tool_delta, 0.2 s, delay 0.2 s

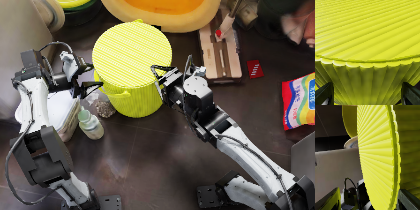R 0 733 430, -63 24 74, 14 97 -19, 60. L -200 798 468, 83 36 42, 45 -1 -89, 70. Camera 1032, 0 91 41, 100 0 0

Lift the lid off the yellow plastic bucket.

R500493498505500499440 L500501502499500500501
